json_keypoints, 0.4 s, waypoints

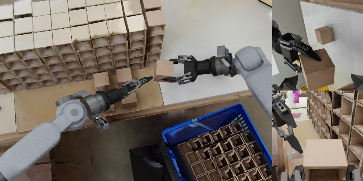R 621 -201 170, 24 88 -41, 97 -25 2, 60. L 588 -127 183, 37 -87 -32, 13 39 -91, 89. Camera 193 -21 1136, 36 -6 -93, -18 -98 0
{"right": {"points": [592.7, -306.7, 218.6, 582.2, -190.8, 169.1, 659.9, -210.8, 170.7]}, "left": {"points": [544.4, -22.7, 221.3, 595.5, -106.0, 132.9, 581.5, -148.7, 232.2]}}

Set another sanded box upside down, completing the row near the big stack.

{"right": {"points": [590.7, -308.9, 209.7, 589.7, -191.7, 168.4, 651.8, -208.9, 168.4]}, "left": {"points": [574.9, -37.2, 196.4, 608.2, -142.3, 124.0, 603.4, -161.0, 231.7]}}
